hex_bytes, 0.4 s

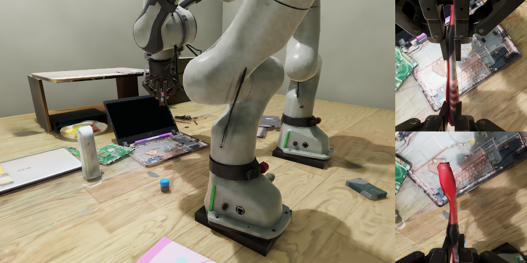R -140 186 986, 5 91 -42, 99 0 12, 11. L -130 193 909, -3 95 31, 99 -1 12, 12. Camera 437, 0 32 95, 100 0 0

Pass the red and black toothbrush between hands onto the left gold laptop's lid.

7F97FF8038008027EDF2E7FA8027FD7FA7FB7FDFFF
